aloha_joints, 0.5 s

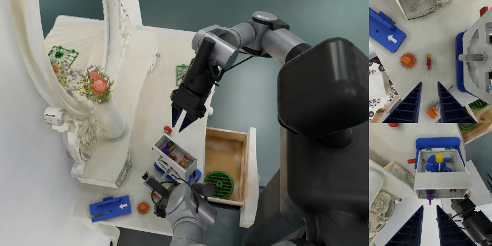R joints -41 -63 14 -129 -79 83 91, 368 -127 269, 28 40 -87, -85 53 -4, 26. L joints -100 51 -115 -115 41 38 1, 393 60 90, 41 -29 -86, -51 -86 5, 30. Camera 280 334 1124, 7 -49 -87, -99 -14 0
[-1.743, 0.895, -2.010, -2.010, 0.708, 0.657, 0.013, 0.29, -0.721, -1.098, 0.253, -2.250, -1.386, 1.443, 1.589, 0.25]

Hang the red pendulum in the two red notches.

[-1.627, 0.868, -1.904, -1.940, 0.738, 0.719, 0.132, 0.28, -0.721, -1.098, 0.252, -2.250, -1.386, 1.444, 1.589, 0.25]
